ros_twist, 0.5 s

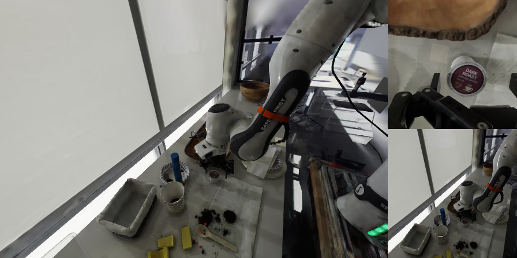R 503 81 46, -1 -1 -100, -98 -19 1, 88. Camera 362 467 579, 45 -70 -56, -86 -51 -6

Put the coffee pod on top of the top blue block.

twist: {linear: {x: 0.001, y: -0.001, z: -0.001}, angular: {x: 0.00, y: 0.00, z: 0.00}}
gripper: {position: 0.088}
